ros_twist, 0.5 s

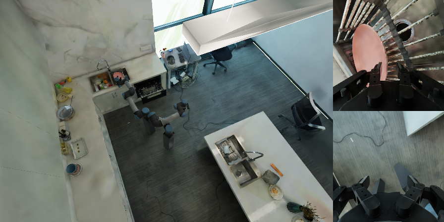R 327 -255 699, 0 -2 -100, -67 -74 2, 85. L 214 1250 367, 33 54 -77, -69 -41 -59, 32. Camera -727 -806 2987, 35 29 -89, 64 -77 0

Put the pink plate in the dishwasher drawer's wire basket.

right_twist: {linear: {x: 0.000, y: 0.000, z: 0.000}, angular: {x: 0.00, y: 0.00, z: 0.00}}
right_gripper: {position: 0.085}
left_twist: {linear: {x: 0.003, y: 0.005, z: -0.007}, angular: {x: 0.00, y: 0.00, z: 0.00}}
left_gripper: {position: 0.033}
